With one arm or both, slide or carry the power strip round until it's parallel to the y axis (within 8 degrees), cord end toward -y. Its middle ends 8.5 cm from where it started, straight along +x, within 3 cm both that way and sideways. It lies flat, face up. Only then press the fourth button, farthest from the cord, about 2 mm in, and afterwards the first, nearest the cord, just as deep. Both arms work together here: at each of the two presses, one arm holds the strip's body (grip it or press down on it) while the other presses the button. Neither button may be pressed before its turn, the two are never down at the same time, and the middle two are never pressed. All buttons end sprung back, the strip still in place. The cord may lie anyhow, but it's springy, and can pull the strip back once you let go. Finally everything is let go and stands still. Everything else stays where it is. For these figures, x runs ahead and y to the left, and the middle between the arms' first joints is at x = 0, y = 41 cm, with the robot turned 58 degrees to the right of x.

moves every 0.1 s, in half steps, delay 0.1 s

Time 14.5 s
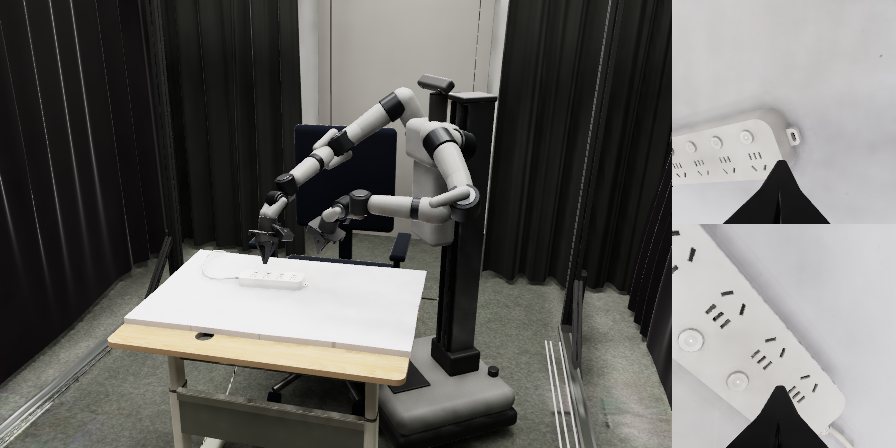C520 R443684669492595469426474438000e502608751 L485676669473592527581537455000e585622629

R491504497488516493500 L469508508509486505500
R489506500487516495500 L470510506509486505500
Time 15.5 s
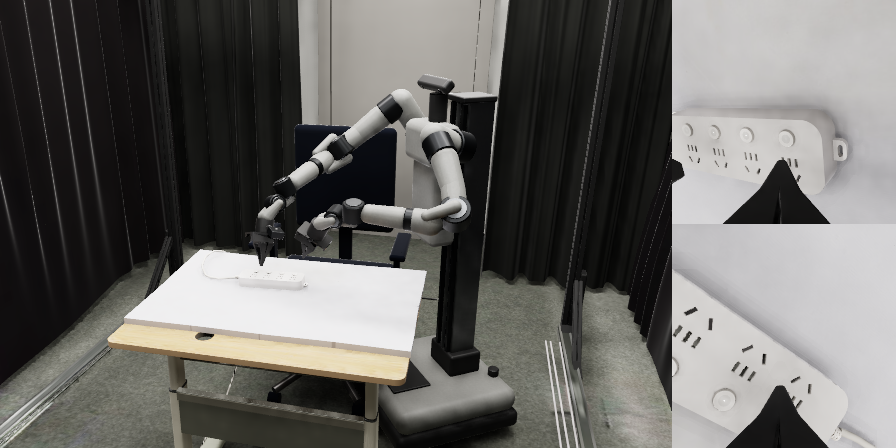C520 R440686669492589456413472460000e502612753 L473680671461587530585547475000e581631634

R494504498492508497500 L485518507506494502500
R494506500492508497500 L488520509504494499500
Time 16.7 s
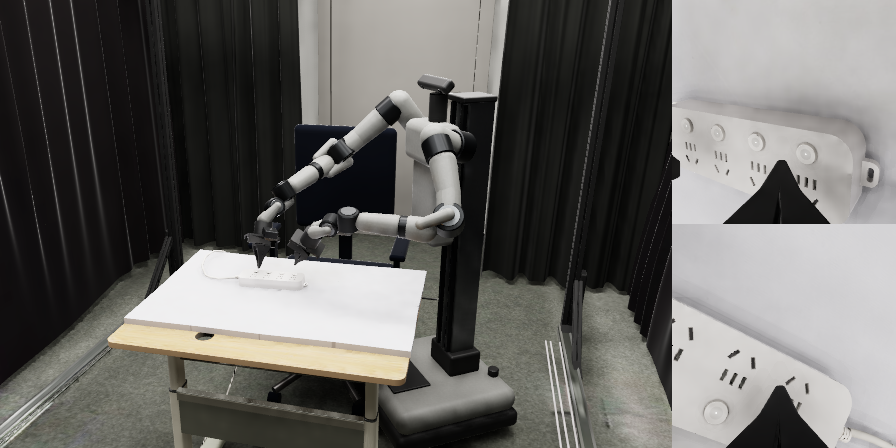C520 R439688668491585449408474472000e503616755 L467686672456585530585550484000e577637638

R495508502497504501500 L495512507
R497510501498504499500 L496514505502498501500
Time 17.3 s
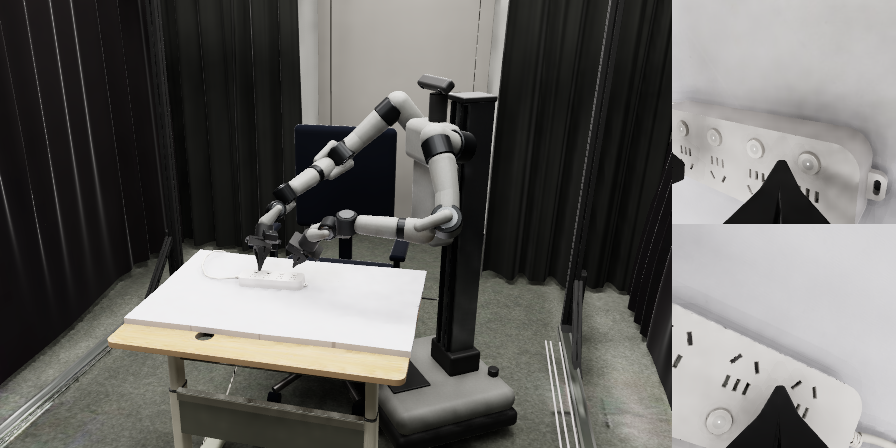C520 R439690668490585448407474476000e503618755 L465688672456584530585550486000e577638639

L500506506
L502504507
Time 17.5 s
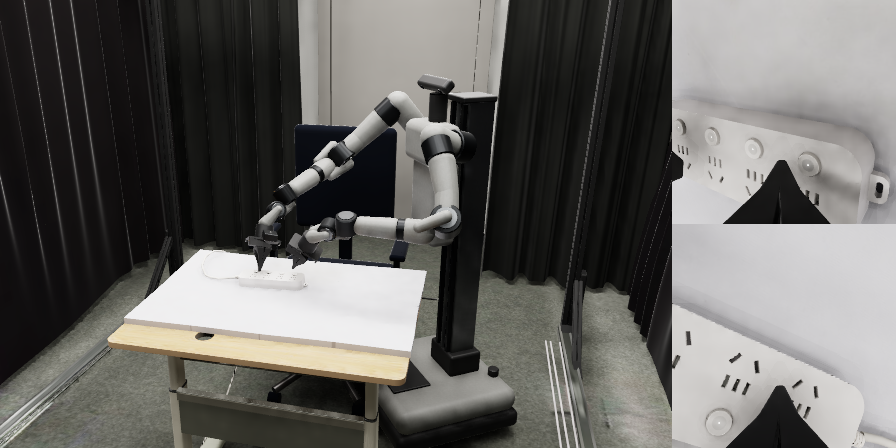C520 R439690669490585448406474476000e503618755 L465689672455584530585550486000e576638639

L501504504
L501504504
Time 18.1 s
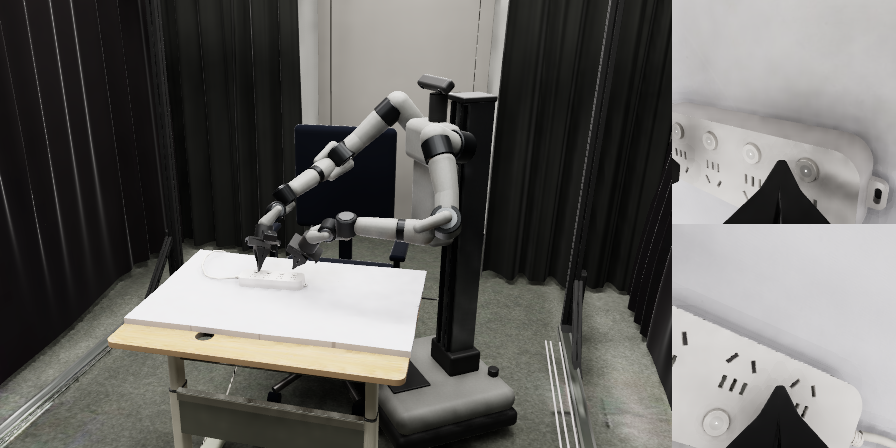C520 R438690668489584447406474477000e503618755 L465689673455584531585551486000e576639640

hold
hold
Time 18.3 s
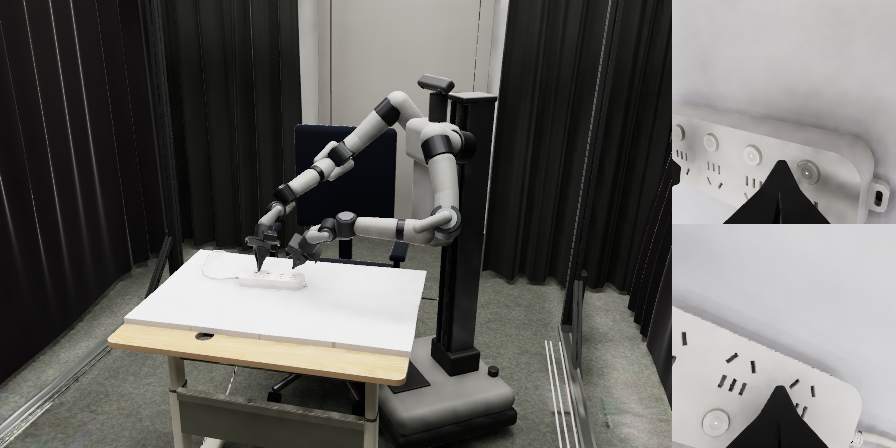C520 R438690669489584447406474477000e503618755 L465689673455584531585551486000e576639640

R501504498 L503502497
R501508498 L506502494
R503510497 L507504492
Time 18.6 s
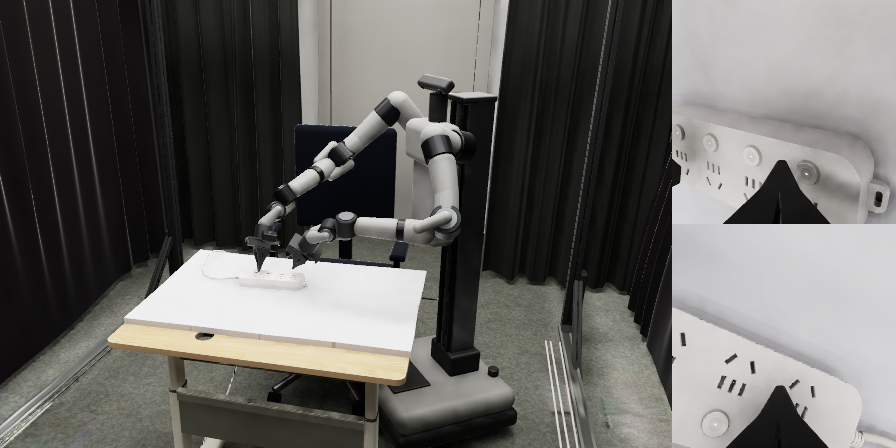C520 R438691668489584447406474478000e503619754 L465690673455584531585551487000e577639640

R501510496 L508504490
R499508496 L505502493
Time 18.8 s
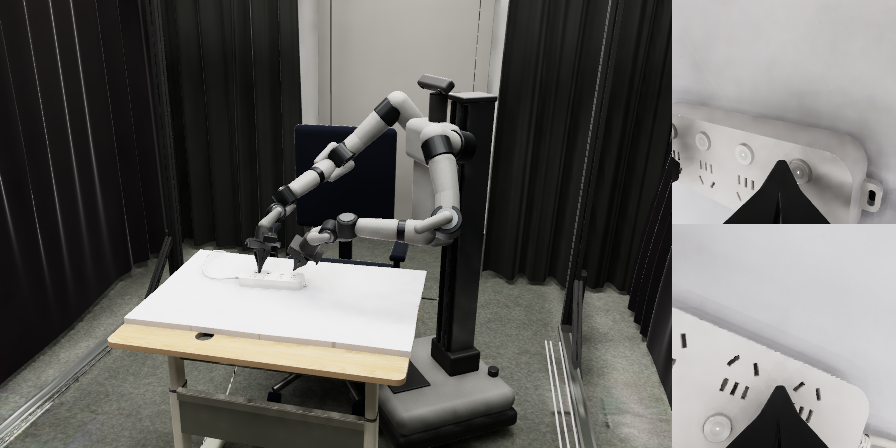C520 R439692668490584447406475478000e503619754 L466691672455584530585550487000e577639639

R501508498 L502502494
R501508498 L501502498
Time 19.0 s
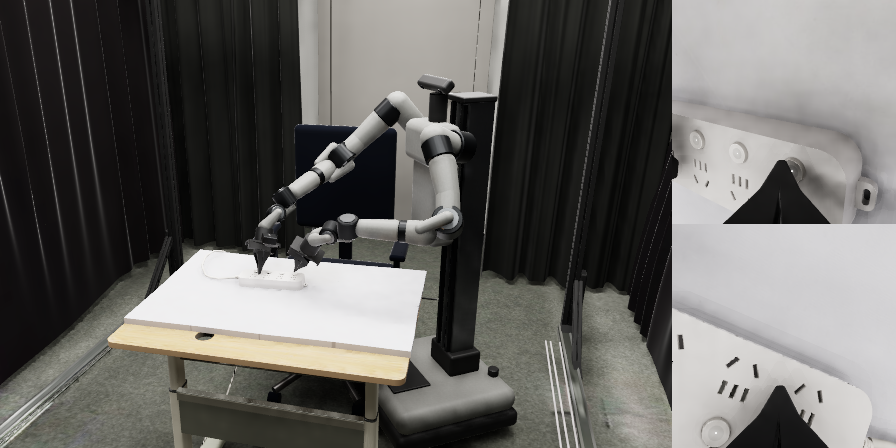C520 R439693668490584447406475478000e504619753 L466691672455584530586550487000e577639639

R501510498 L501504498
R503510503 L501504496
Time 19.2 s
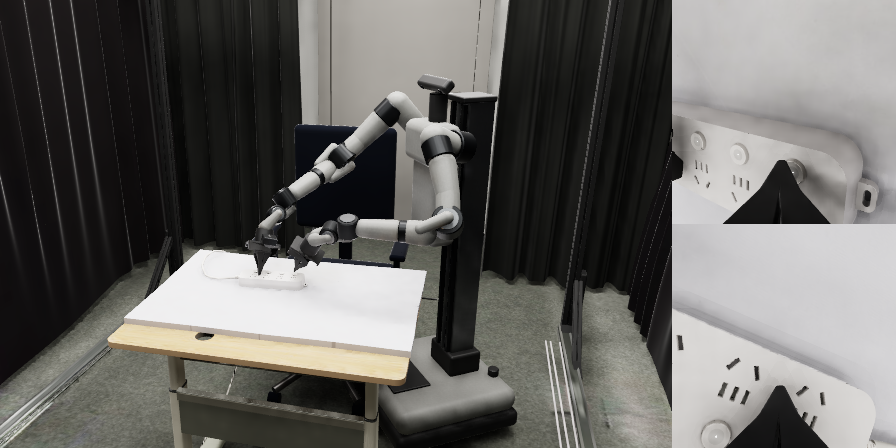C520 R438693668489584447406474478000e504620753 L466691672455584531585550487000e577639639

R506512506 L499504496
R508512507 L499504496
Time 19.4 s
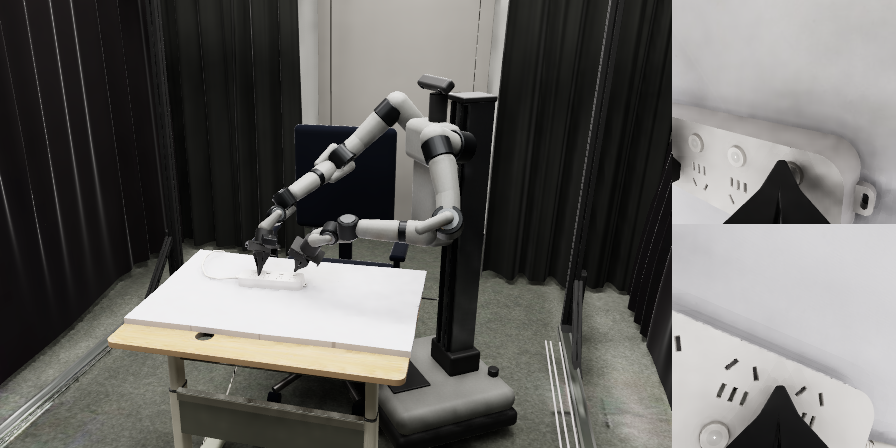C520 R438693668489584446406474479000e504620753 L466692672455584531585550487000e578639639

R508514507 L499504496
R509518510 L499504497
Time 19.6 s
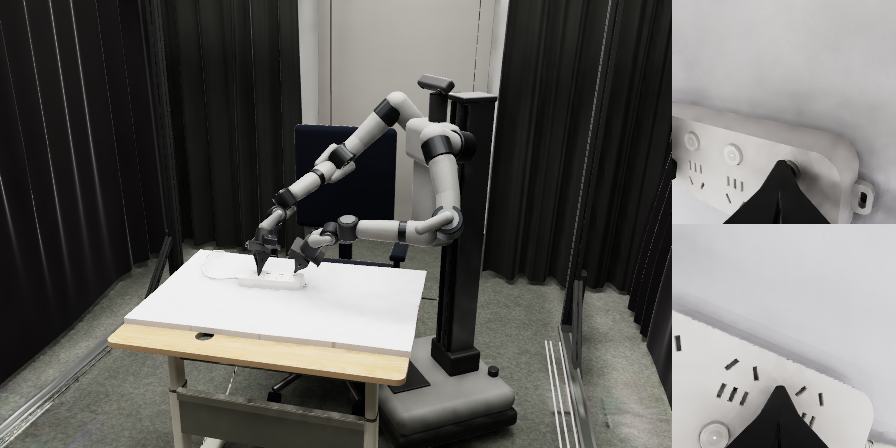C520 R438693668488584446406473478000e504620753 L466692672455584530585550487000e578639640

R509518510 L499504497
R509518510 L498506499
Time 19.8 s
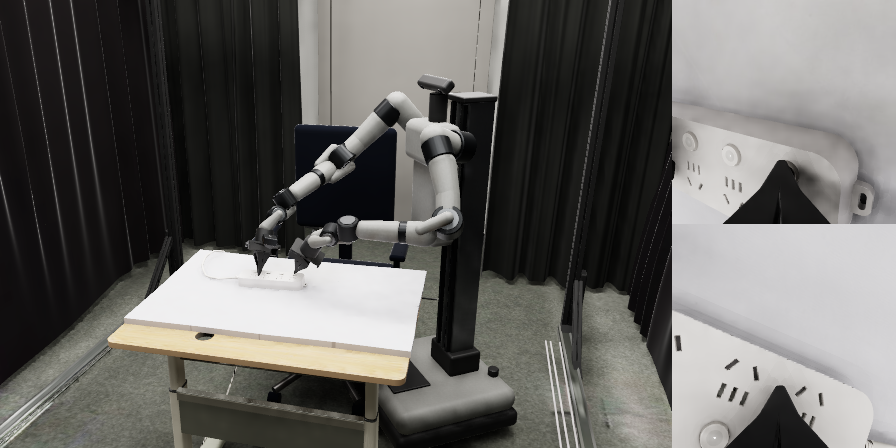C520 R438693668488583446406473478000e504620753 L466693672455584530585550487000e577639640

R509518510 L498506499
R510518508 L503510499
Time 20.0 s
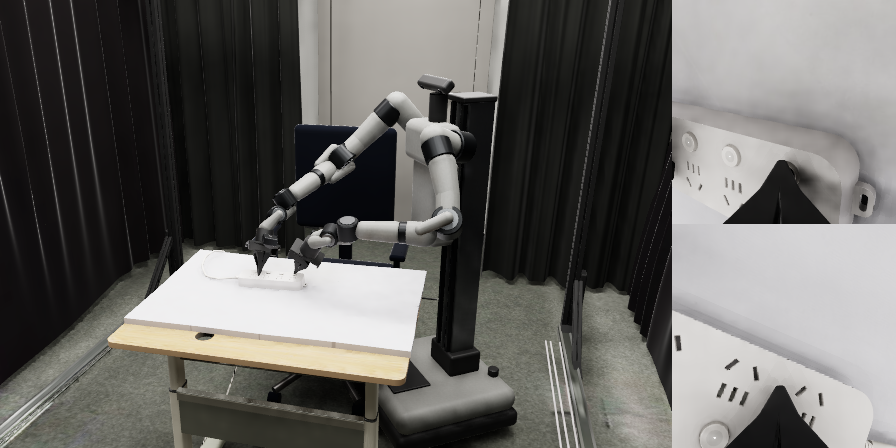C520 R438693668488583446406472478000e504620753 L466693672455584530585551487000e577640640

R510518508 L507512498
R508516507 L510512497
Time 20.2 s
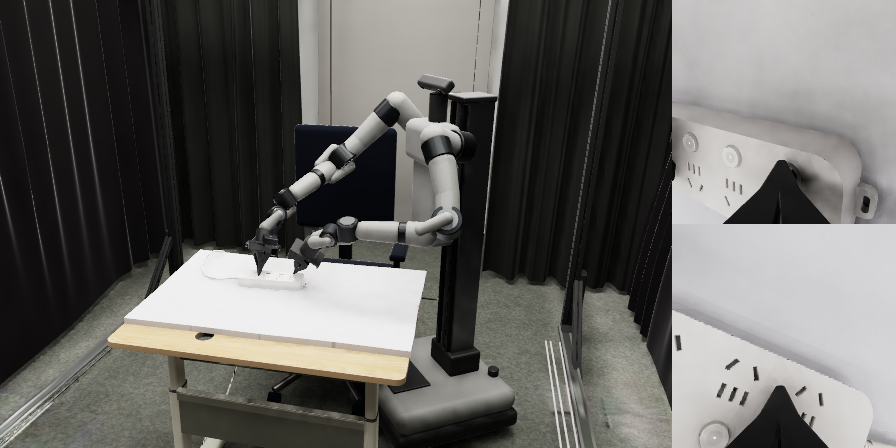C520 R438693668488583446407472478000e504620754 L466693672454584530585551487000e577640640

R508516507 L511514498
R507516509 L513516498
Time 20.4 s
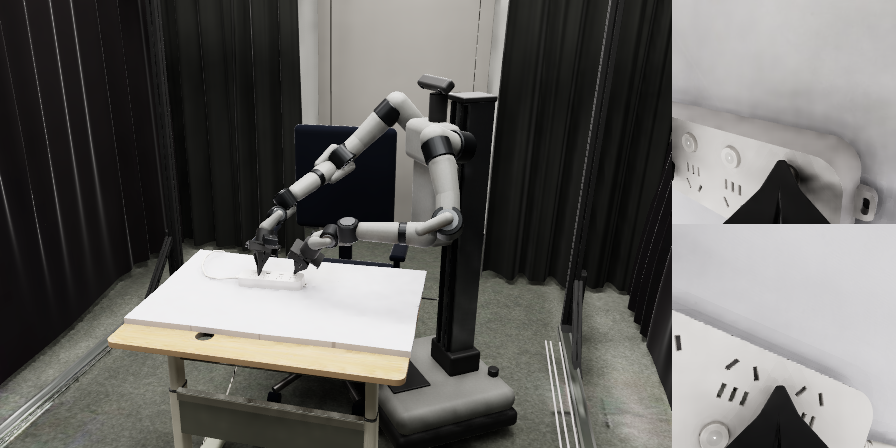C520 R438693668488583446407472478000e504620754 L466693672454583530585552487000e578640640

R508516507 L513516500
R508516507 L513514500
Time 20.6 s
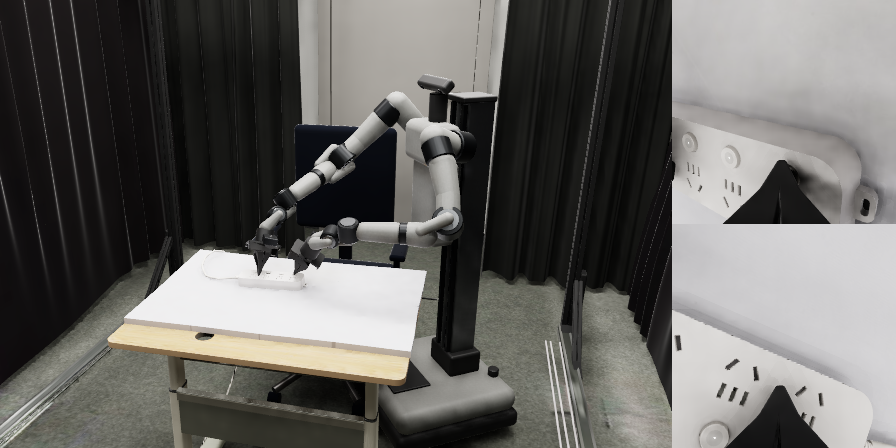C520 R438693668488583446407472478000e504620754 L466693672453583531584552487000e578640640

R508516507 L513514498
R508516507 L511514500
R508516507 L511514498
R508516507 L513514498
R508516507 L511514498
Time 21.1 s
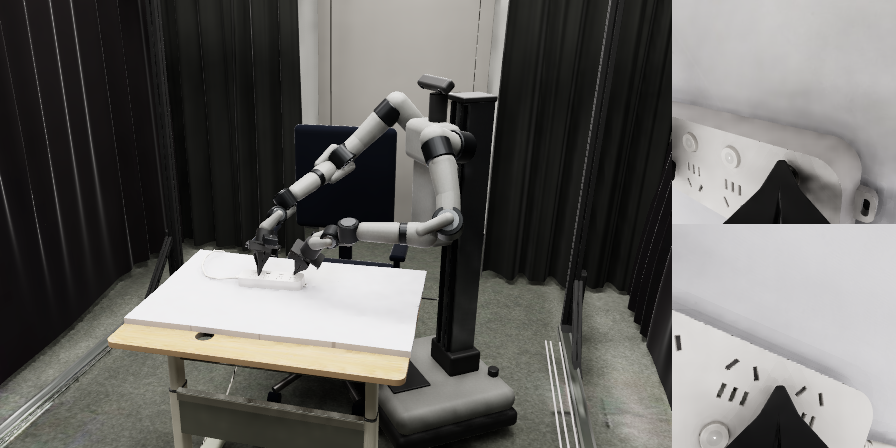C520 R438693668488583446407472478000e504620754 L466693672453583531584553487000e578640640

R507516509 L511512500
R508516507 L509512499
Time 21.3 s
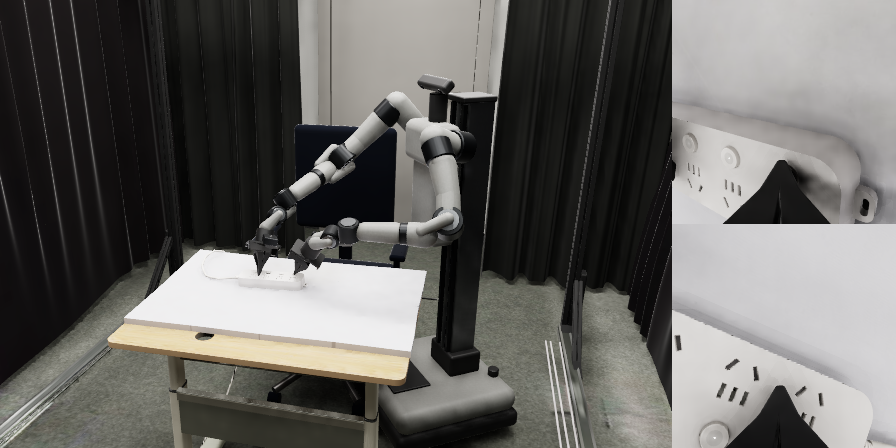C520 R438693668488583446407472478000e504620754 L466693672453583531584553487000e578640640

R508516507 L509512499
R508516507 L511512500
R508516507 L511512500
R508516507 L509512499
R508516507 L509512499
R508516507 L509512499
R508516507 L509512499
R508516507 L509512499
R508516507 L503502497
R508516507 L497492497
R508516507 L489484494
R508516507 L485482495
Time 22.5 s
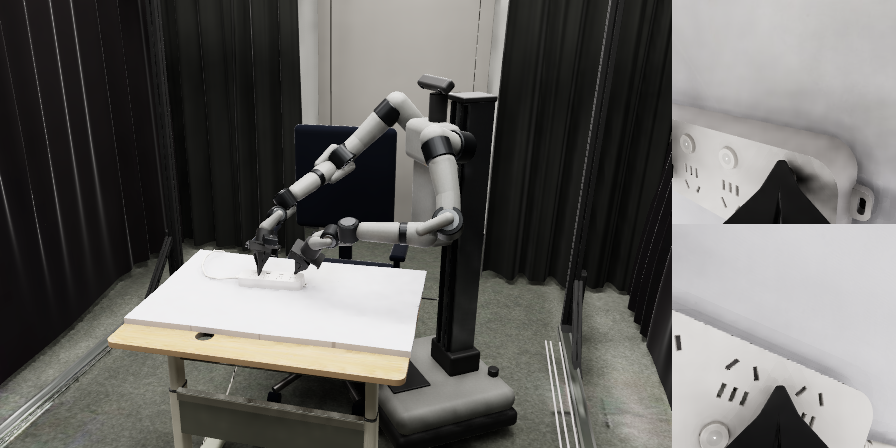C520 R438693668488583446407472478000e504620754 L467693672455584531585551487000e578640640

R508516507 L481472493
R508516507 L477462492
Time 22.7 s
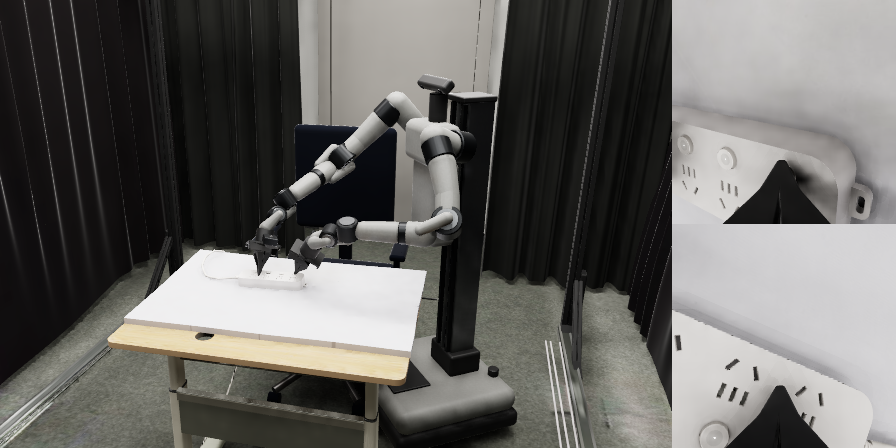C520 R438693668488583446407472478000e504620754 L467693672456584531586550486000e577639640

R508516507 L482460491
R507516509 L481458489
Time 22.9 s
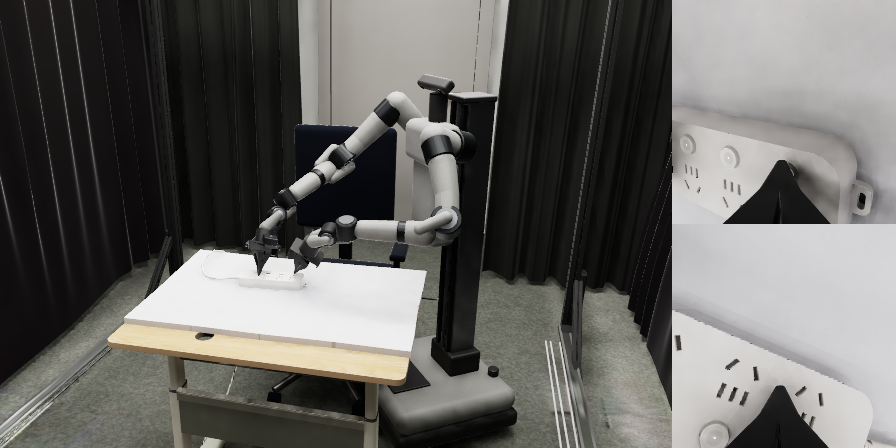C520 R438693668488583446407472478000e504620754 L467692672457585531586548486000e577639640

R508516507 L478462477
R508516507 L477466468500500506500
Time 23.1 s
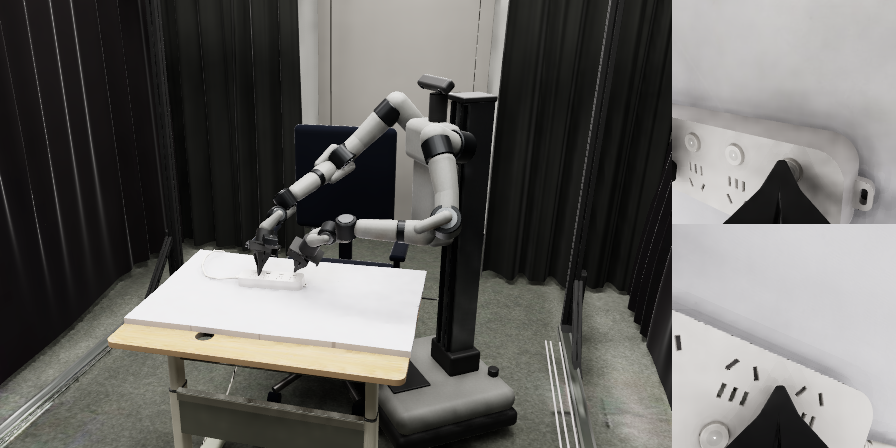C520 R438693668488583446407472478000e504620754 L466691671458585532587548486000e576638639

R508516507 L479474465
R508516507 L481482463
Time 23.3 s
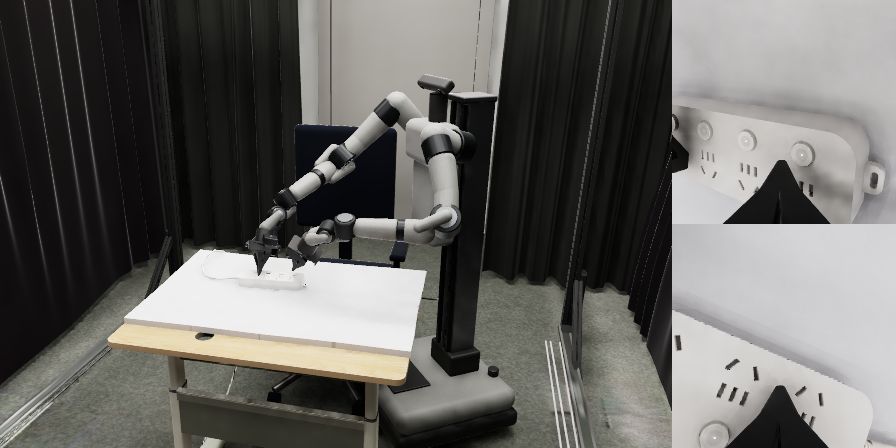C520 R438693668488583446407472478000e504620754 L465690669457584532586549486000e576638639

R508516507 L481482472
R508516507 L479482475498498506500
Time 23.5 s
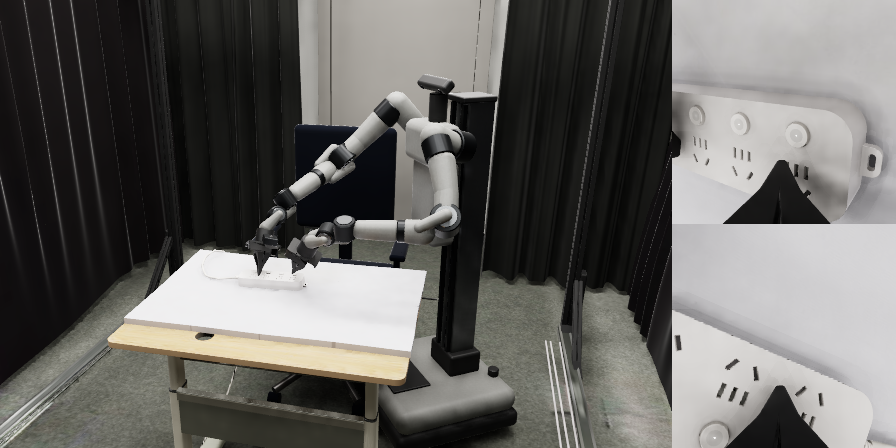C520 R438693668488583446407472478000e504620754 L465691666458585532586548486000e576637639

R508516507 L480484484498498506500
R508516507 L481486493500498506500
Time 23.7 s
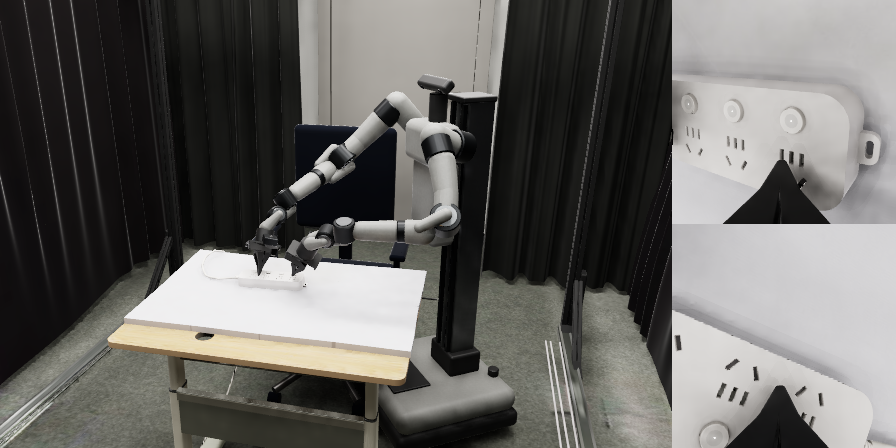C520 R438693668488583446407472478000e504620754 L465692664458585531587547486000e575637639

R508516507 L480486497499500508500
R508516507 L482488498500500506500
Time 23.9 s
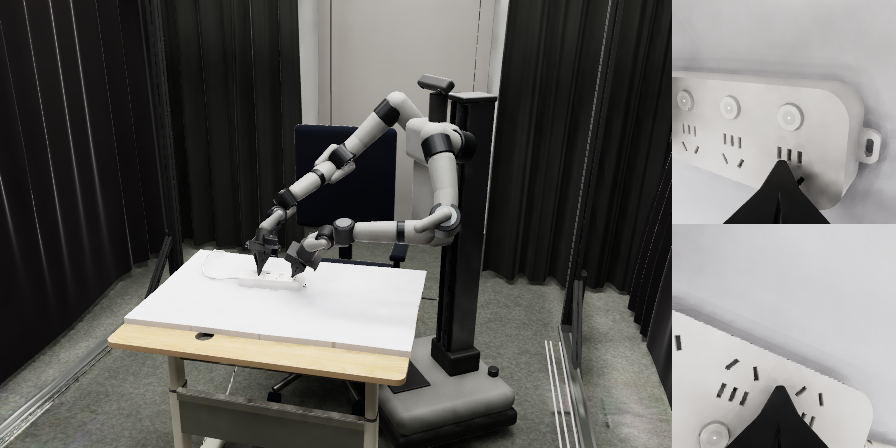C520 R438693668488583446407472478000e504620754 L465692664458585531587548486000e575637639

R508516507 L486488497500498506500
R508516507 L489488500500500506500
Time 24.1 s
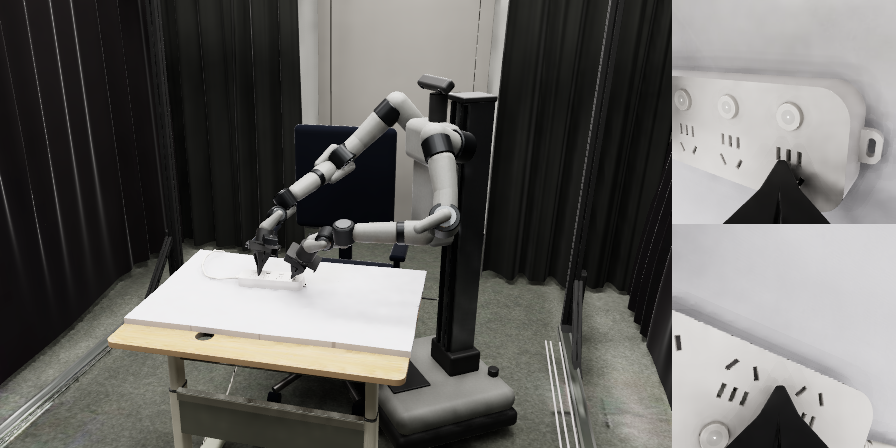C520 R438693668488583446407472478000e504620754 L465693664458585531587548486000e575637639

R507516509 L494492500
R508516507 L494492500
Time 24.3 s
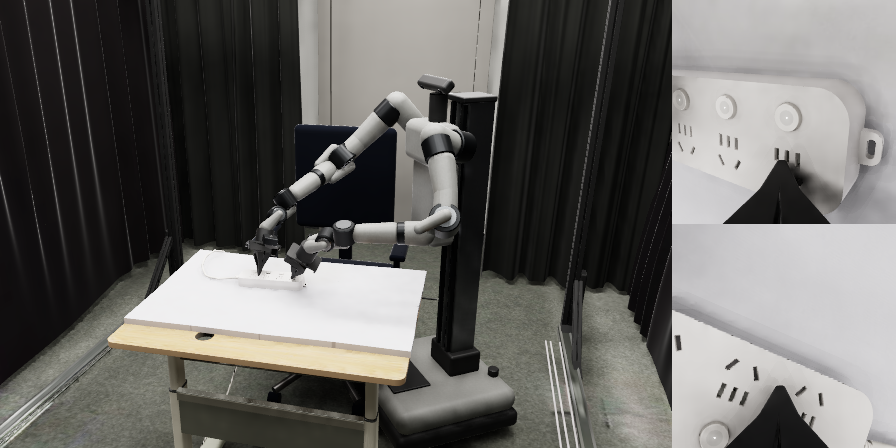C520 R438693668488583446407472478000e504620754 L465693664457585531586549486000e575638639

R508516507 L496494499
R508516507 L498498499
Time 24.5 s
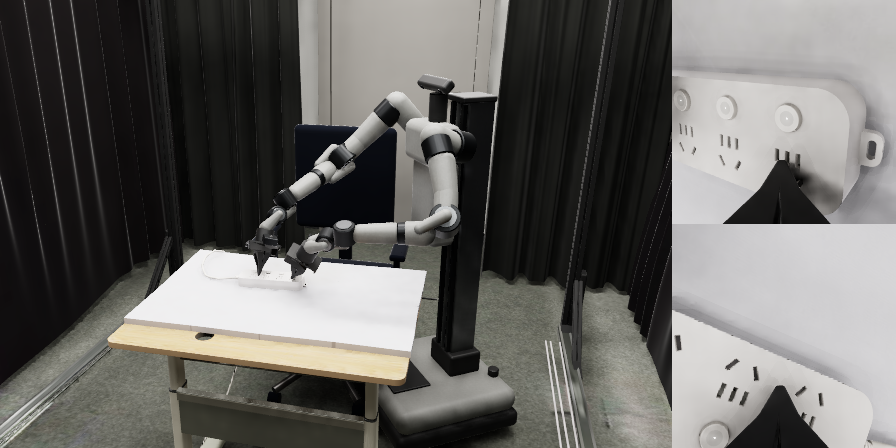C520 R438693668488583446407472478000e504620754 L465693664456584531586549486000e575638639

R507516509 L500500500
R507516509 L502502501
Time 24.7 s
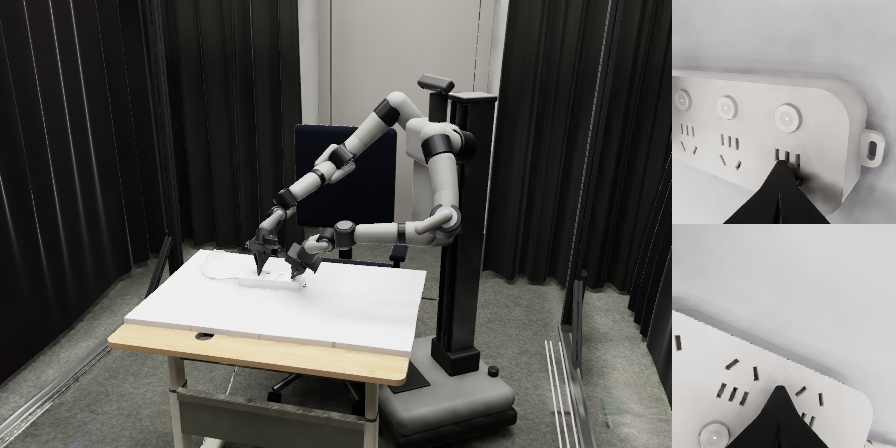C520 R438693668488583446407472478000e504620754 L465693664455584531585550486000e576638639

R508516507 L504506501
R508516507 L506510502
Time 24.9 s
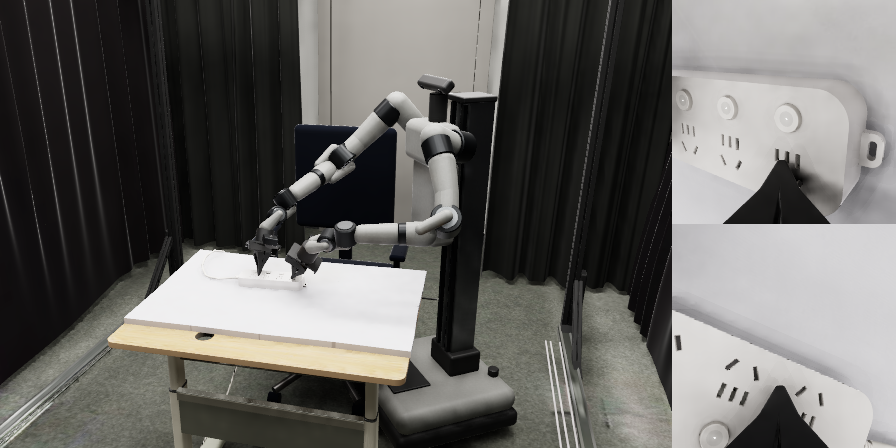C520 R438693668488583446407472478000e504620754 L465693664455584531585551486000e576638639

R505504504 L506510502
R502494501 L506508502
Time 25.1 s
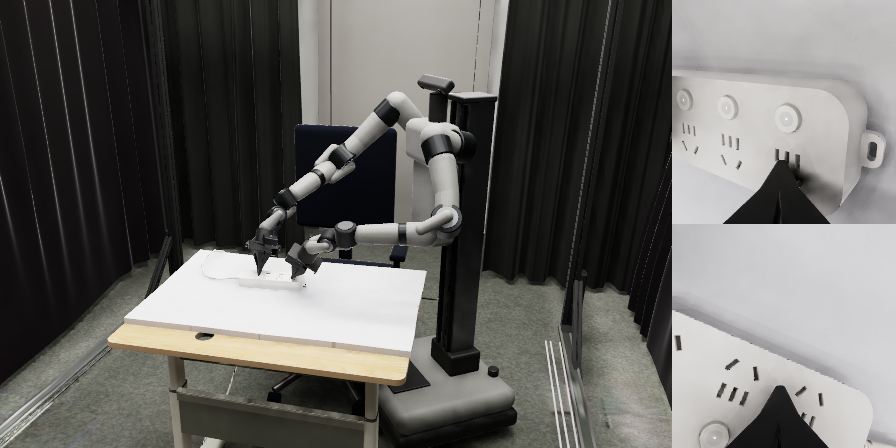C520 R438693668488583446407472478000e504620754 L465693664454583531584552486000e576638639

R501482498 L506508502
R499480497 L506508502
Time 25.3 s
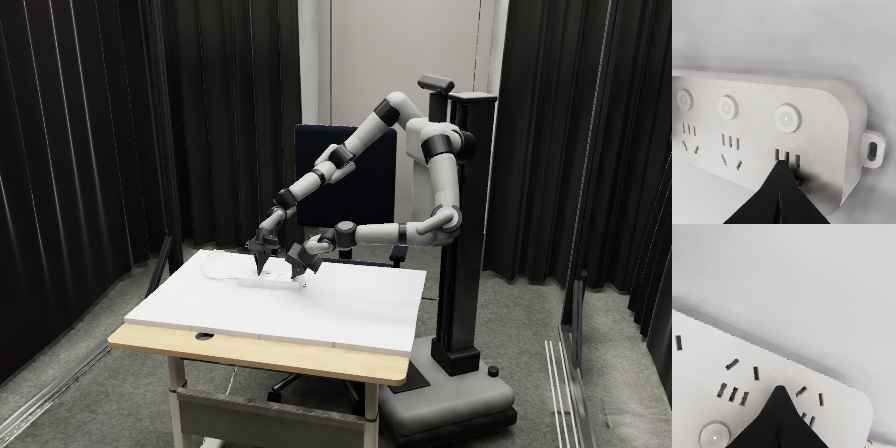C520 R439693668488584446406473478000e504620754 L465693664454583531584552486000e577638639

R497470497 L506508502
R497462497 L506508502
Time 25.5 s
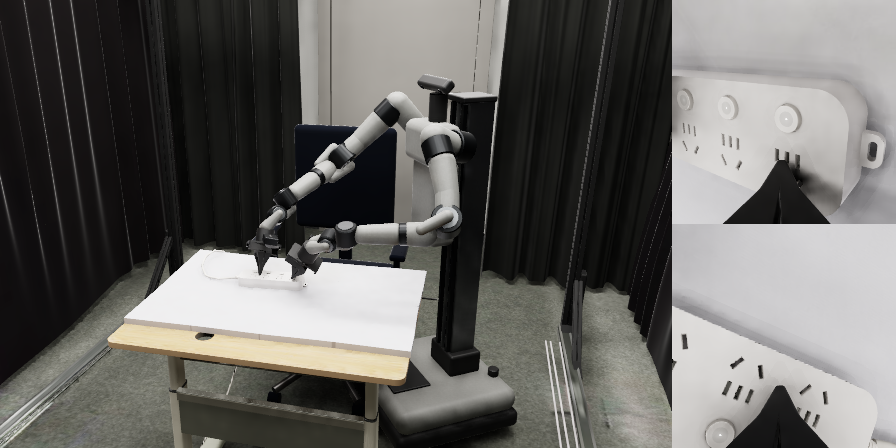C520 R439693668489584447406474478000e504620754 L465693664454583531584552486000e577638639

R495464496 L506508502
R492472505 L506508502
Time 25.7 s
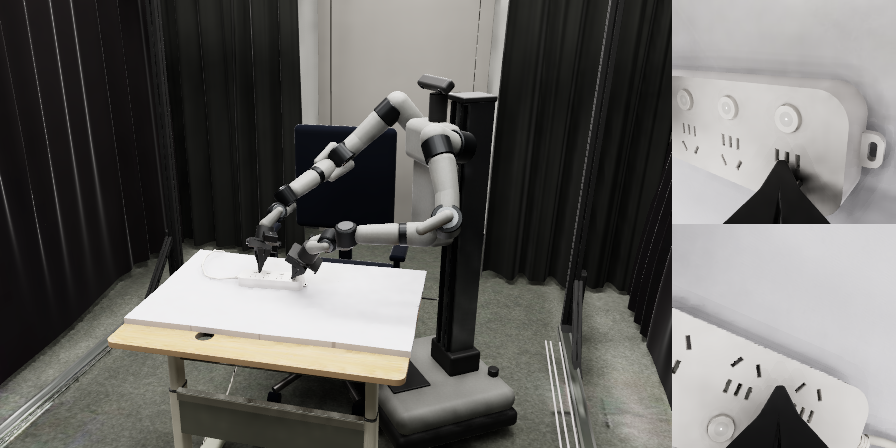C520 R439690668489584447406474478000e503619755 L465693664454583531584552486000e577638639

R491480514 L506508502
R487482519 L506508502
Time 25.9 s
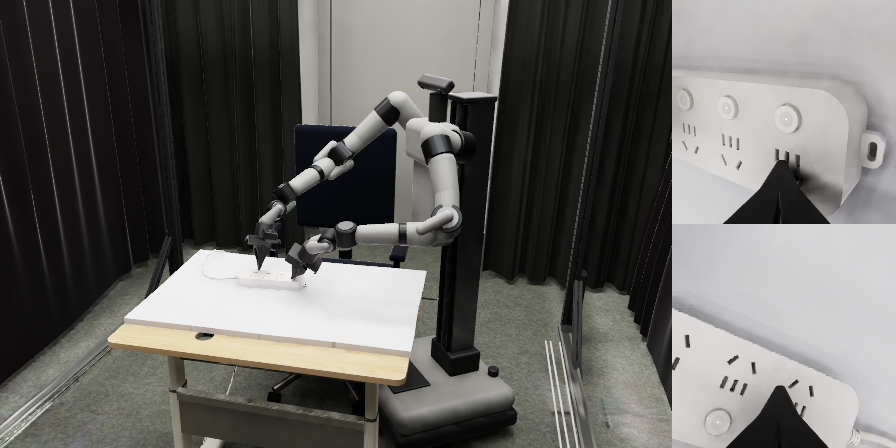C520 R438689669489584447406474478000e503618756 L465693664454583531584552486000e577638639

R488480515 L506508502
R493478508 L506508500
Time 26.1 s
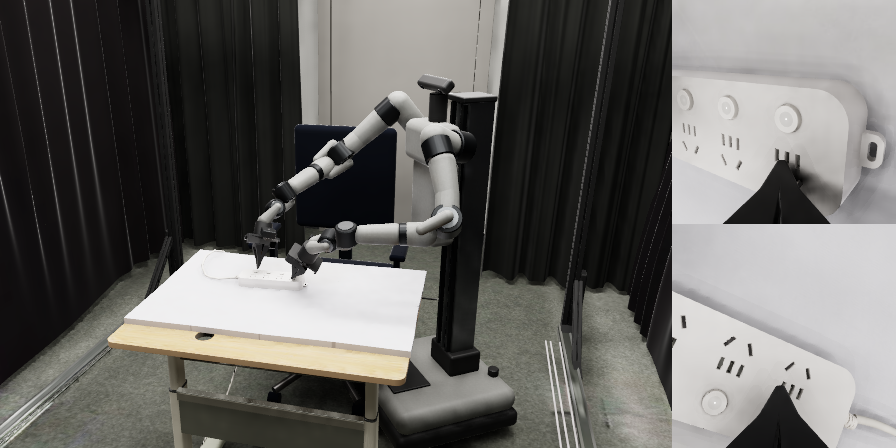C520 R437689671489584447406474478000e502618758 L465693664454583531584552486000e577638639

R494482504 L506508500
R494486506 L504508499
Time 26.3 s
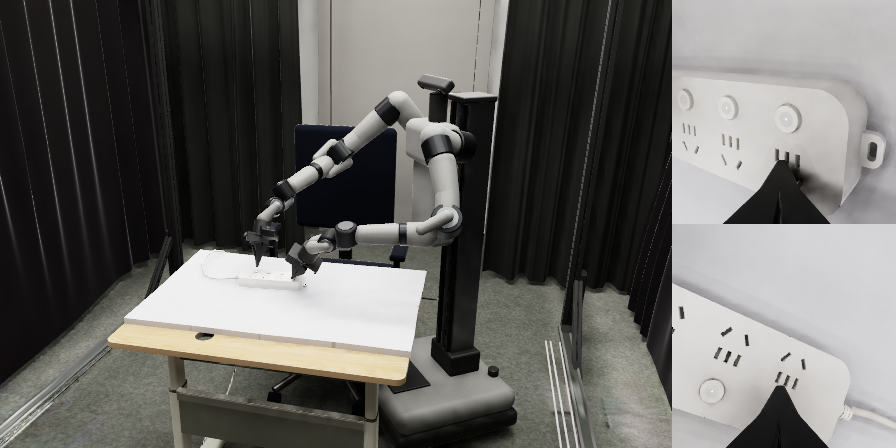C520 R436688673488584447406474478000e502617759 L465693664454583531584552486000e577638639

R494488506 L504508501
R492488505 L504508499
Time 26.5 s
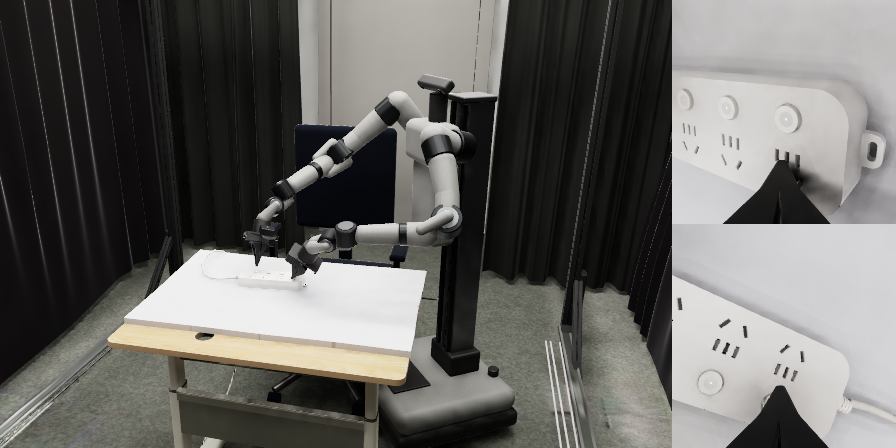C520 R436688674488585448406474479000e502617759 L465693664454583531584552486000e577638639

R493486502 L504508499
R495488502 L504508499
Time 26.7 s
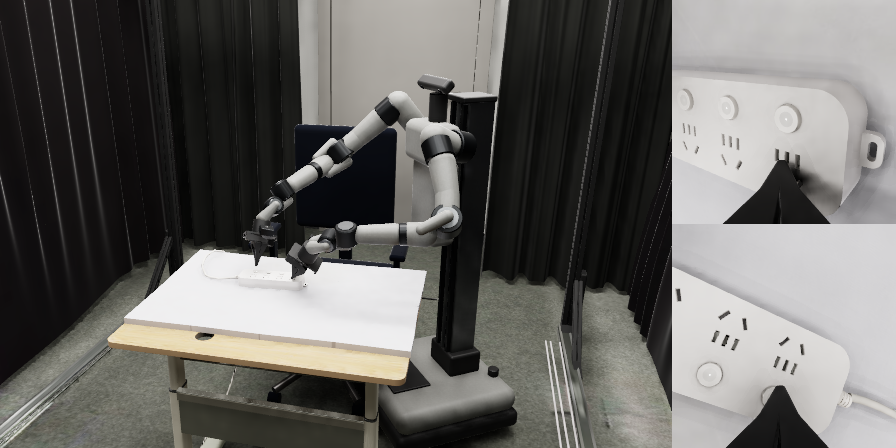C520 R436688675489584448406474478000e502617760 L465693664454583531584552486000e577638639

R493488502 L504508501
R496490499 L504508501
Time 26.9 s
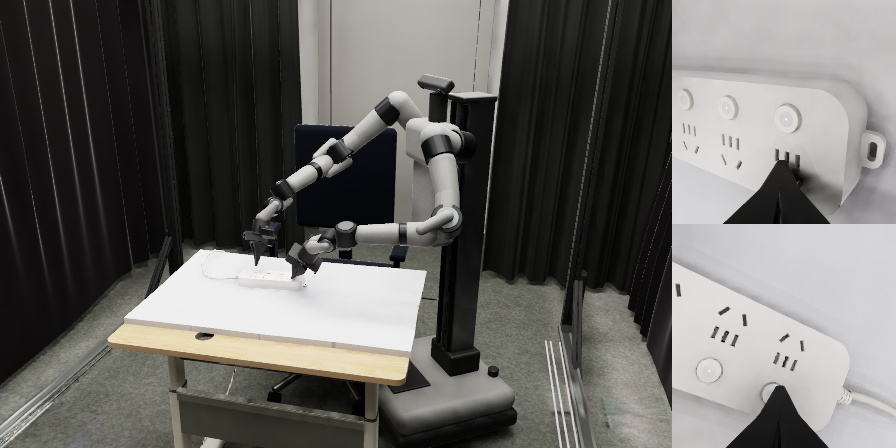C520 R435688675489585448406474478000e502617760 L465693664454583531584552486000e577638639

R498492495 L506508500
R496494494 L504508499
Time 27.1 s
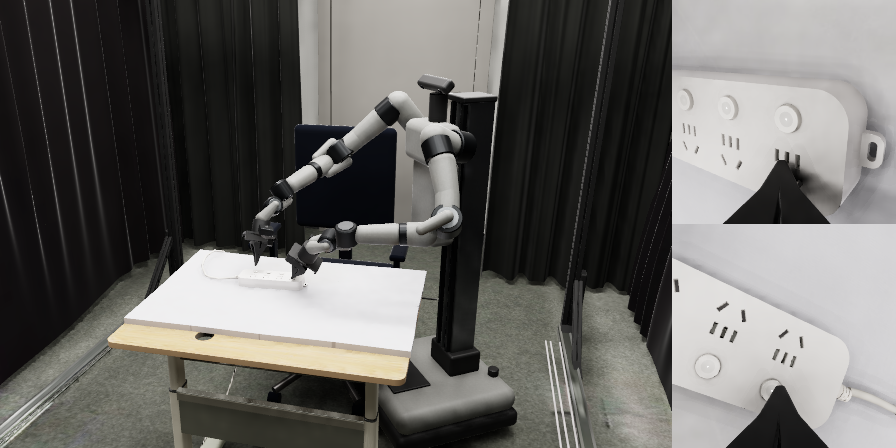C520 R435688676489585448406474478000e502617760 L465693664454583531584552486000e577638639

R496496494 L504508499
R499496491 L504508499
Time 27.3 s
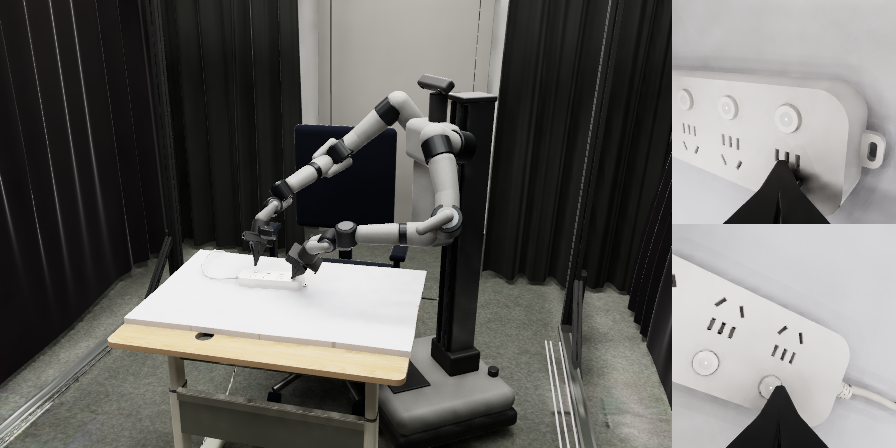C520 R435689676489585448406474479000e502617760 L465693664454583531584552486000e577638639

R500494489 L504508501
R497494490 L504508501
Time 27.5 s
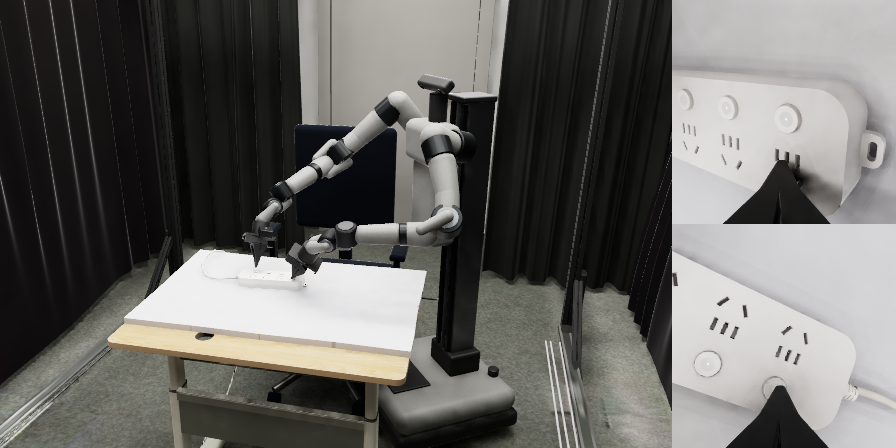C520 R435690676489585448406475478000e502618760 L465693664454583531584552486000e577638639

R495496492 L504508499
R495494492 L504508499
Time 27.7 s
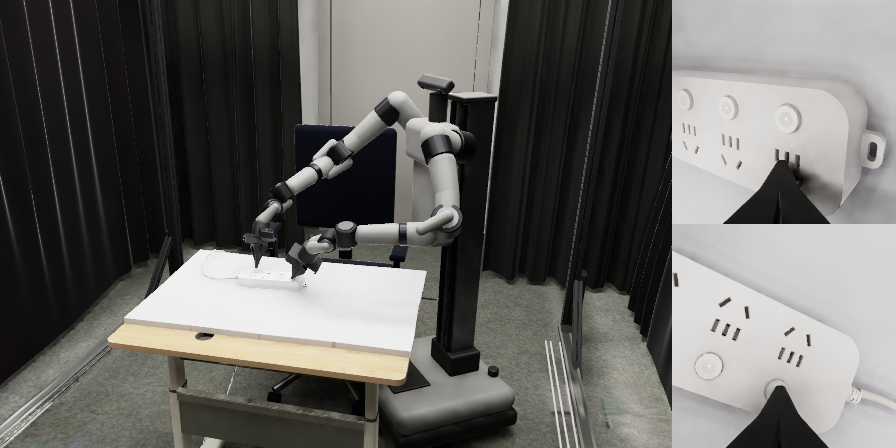C520 R435691676490585448406475478000e502618759 L465693664454583531584552486000e577638639

R496492492 L504508499
R495488492 L504508501
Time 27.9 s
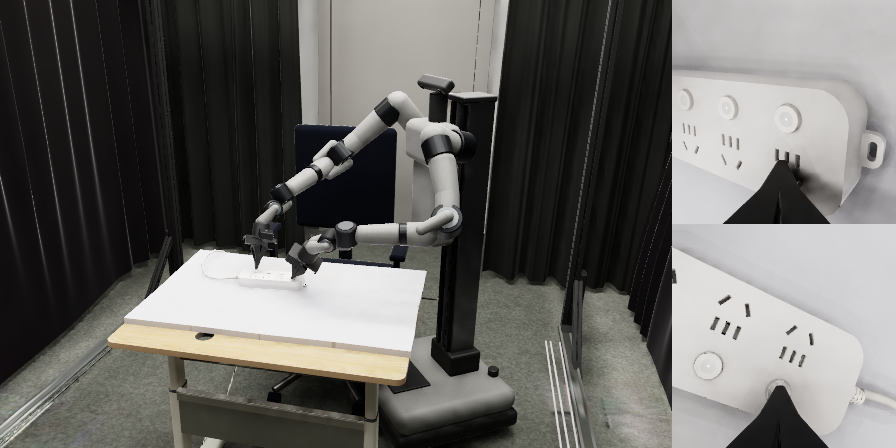C520 R436692676490585448406475478000e502619759 L465693664454583531584552486000e577638639

R495486492 L504508499
R495486492 L504508499
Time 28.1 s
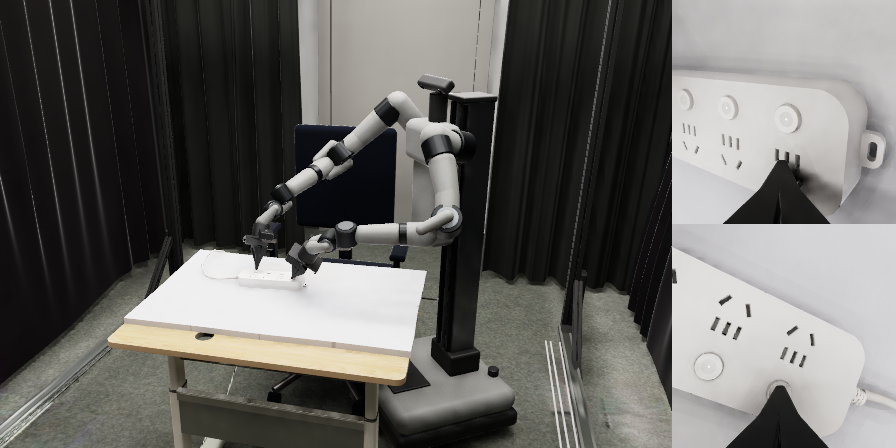C520 R435692676490585448406475478000e503619759 L465693664454583531584552486000e577638639

R495486492 L504508499
R496484492 L504508501
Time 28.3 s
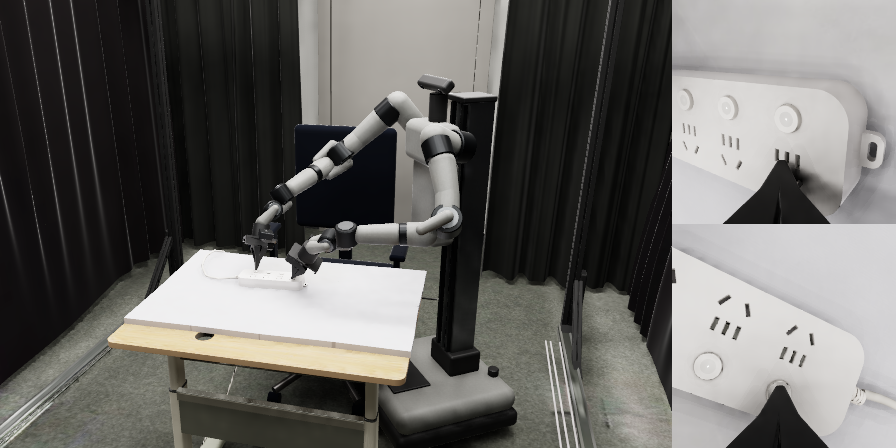C520 R435692676489584447406475478000e503619759 L465693664454583531584552486000e577638639

R496488494 L504508499
R497494497 L504508499
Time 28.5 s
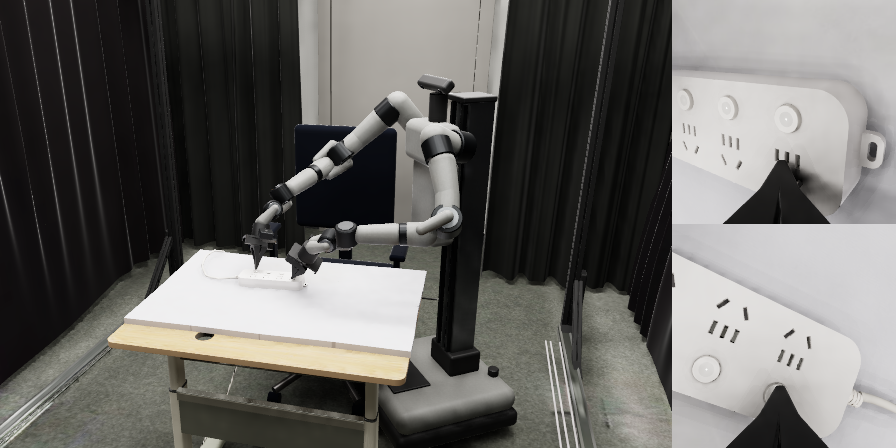C520 R435692676489584447406475478000e502619759 L465693664454583531584552486000e577638639

R499494497 L504508501
R500496500 L504508499
